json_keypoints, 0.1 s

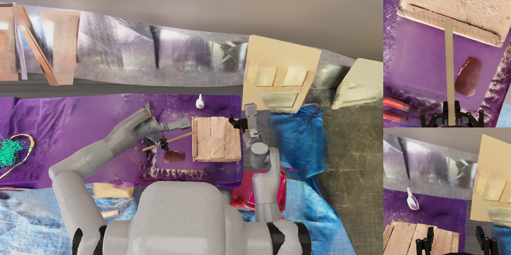R 473 -225 224, 83 11 -55, 14 -99 1, 70. L 393 111 115, 5 -18 -98, -95 -32 1, 11. Camera 51 -15 1337, 32 0 -95, -1 -100 -1
{"right": {"points": [373.6, -238.5, 290.3, 466.5, -180.8, 223.4, 479.0, -270.0, 224.6]}, "left": {"points": [386.6, 133.3, 233.1, 378.4, 106.5, 115.4, 407.3, 116.4, 115.1]}}

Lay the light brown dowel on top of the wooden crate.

{"left": {"points": [385.3, 73.4, 233.5, 377.5, 48.7, 115.9, 397.4, 50.7, 115.9]}}
